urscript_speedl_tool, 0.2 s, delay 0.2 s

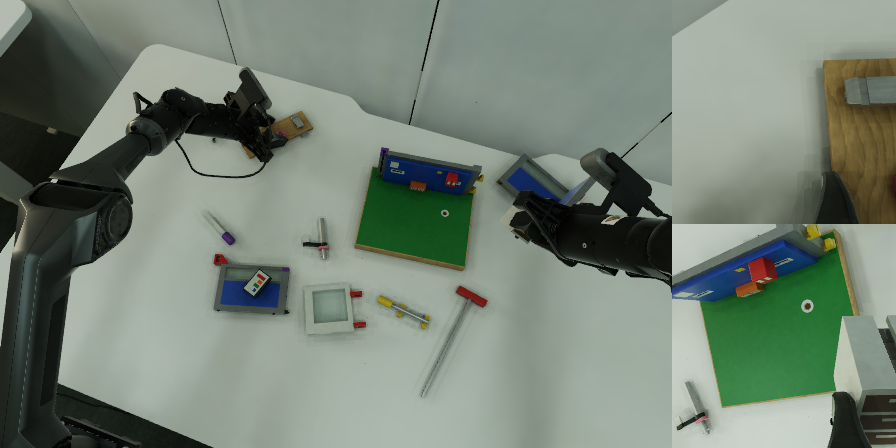R 264 544 231, -24 84 48, 81 45 -38, 34. L -126 716 515, 61 71 36, 50 1 -87, 49. Camera 733, 0 92 40, 100 0 0

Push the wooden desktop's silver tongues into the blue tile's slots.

speedl(in_tool([0.000, 0.000, 0.000, 0.00, 0.00, 0.00]), a=5) # right
rq_move(255) # right
speedl(in_tool([0.064, -0.026, -0.038, 0.18, 0.03, 0.14]), a=5) # left
rq_move(239) # left
